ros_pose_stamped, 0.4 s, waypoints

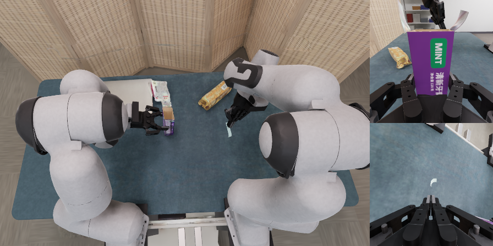R 351 -215 143, -41 33 -85, -21 87 44, 1. L 397 66 108, 1 -95 -33, -100 -1 -1, 53. Camera -44 -3 1078, 40 -2 -92, -7 -100 -1
right_pose: {position: {x: 0.3512, y: -0.2154, z: 0.1434}, orientation: {x: 0.150, y: -0.950, z: -0.202, w: 0.186}}
right_gripper: {position: 0.0012}
left_pose: {position: {x: 0.3965, y: 0.0656, z: 0.1077}, orientation: {x: 0.576, y: -0.575, z: 0.415, w: 0.406}}
left_gripper: {position: 0.0533}

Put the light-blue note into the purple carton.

right_pose: {position: {x: 0.3537, y: -0.1700, z: 0.2021}, orientation: {x: 0.284, y: -0.923, z: -0.248, w: 0.076}}
right_gripper: {position: 0.0000}
left_pose: {position: {x: 0.3976, y: 0.0650, z: 0.1070}, orientation: {x: 0.578, y: -0.576, z: 0.415, w: 0.403}}
left_gripper: {position: 0.0530}
